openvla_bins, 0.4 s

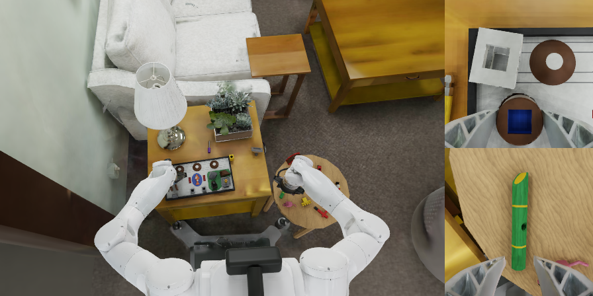R 292 206 1408, 0 39 92, 87 45 -19, 33. L -239 151 1458, -3 15 99, 99 -14 5, 38. Camera 1433, -1 -40 -92

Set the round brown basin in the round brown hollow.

128 128 128 128 128 128 76 128 129 130 128 128 128 64
